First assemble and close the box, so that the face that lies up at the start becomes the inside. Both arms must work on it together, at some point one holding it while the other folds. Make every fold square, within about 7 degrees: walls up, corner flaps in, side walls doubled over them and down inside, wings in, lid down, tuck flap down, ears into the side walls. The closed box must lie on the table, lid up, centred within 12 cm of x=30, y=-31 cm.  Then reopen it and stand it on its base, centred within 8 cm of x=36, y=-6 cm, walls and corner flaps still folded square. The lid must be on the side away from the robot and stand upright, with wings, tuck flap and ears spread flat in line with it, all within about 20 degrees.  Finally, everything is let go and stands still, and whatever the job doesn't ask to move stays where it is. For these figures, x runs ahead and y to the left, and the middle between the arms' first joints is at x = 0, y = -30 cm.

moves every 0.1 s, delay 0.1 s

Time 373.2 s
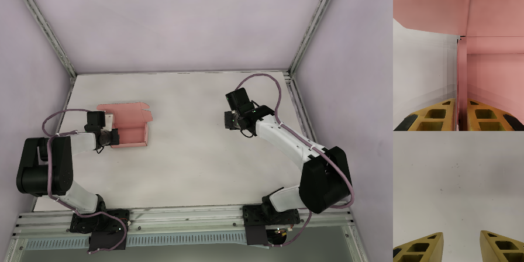C558 R533687377497582557600500506029 L405719376495583556600502506006

L501499503
hold
hold
hold
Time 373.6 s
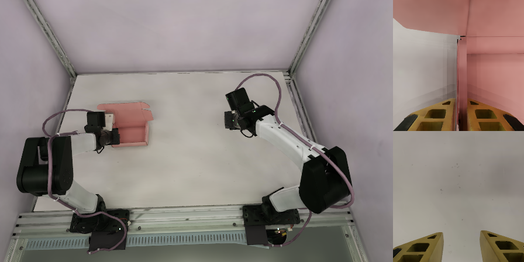C558 R533687377497582557600500506029 L406718377496581558600501505006

hold
hold
L499500499499500500514
L500500499499500500505
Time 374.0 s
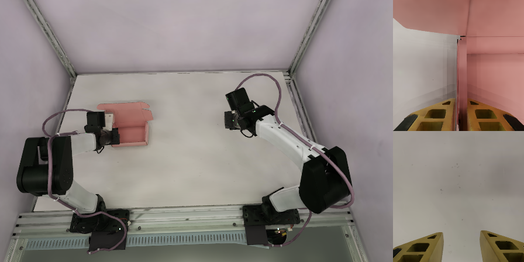C558 R533687377497582557600500506029 L406718377496581558600501506006

hold
hold
hold
hold
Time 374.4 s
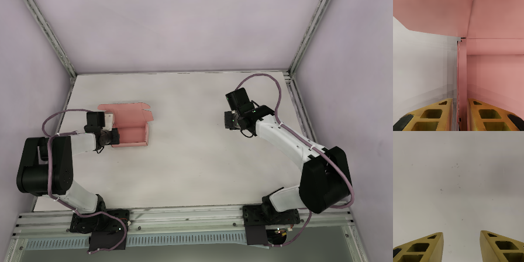C558 R533687377497582557600500506029 L406718377496581558600501506010

hold
L500500499499500500509
L500500499499500500509
L500500500500500500505
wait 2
